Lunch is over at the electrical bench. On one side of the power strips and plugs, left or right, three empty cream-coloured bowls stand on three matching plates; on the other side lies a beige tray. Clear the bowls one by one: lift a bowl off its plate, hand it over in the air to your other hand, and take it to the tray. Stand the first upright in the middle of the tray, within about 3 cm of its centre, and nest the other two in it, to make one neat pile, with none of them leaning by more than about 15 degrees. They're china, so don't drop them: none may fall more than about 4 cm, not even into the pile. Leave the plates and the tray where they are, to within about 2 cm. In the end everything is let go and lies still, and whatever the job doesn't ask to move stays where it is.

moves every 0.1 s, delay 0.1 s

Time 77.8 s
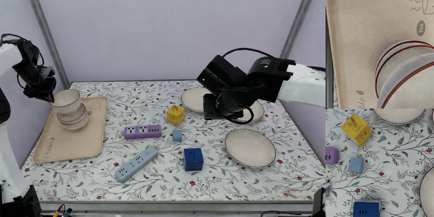C541 R537609363492578562600508503044 L389627410503598519599494514004

L502515499
L502514500
L502513501
L502513501
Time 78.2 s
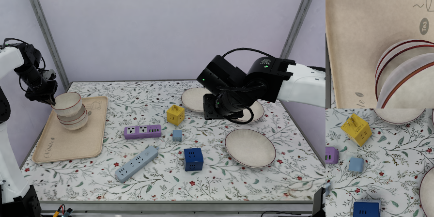C541 R537609363492578562600508503044 L389630410503598518599494515004

L502513501
L502512500
L502512500
L502513500
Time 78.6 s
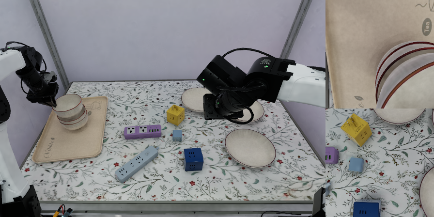C541 R537609363492578562600508503044 L389633410503598518599494515004

L502513500
L502513500
L502513500
L502513500
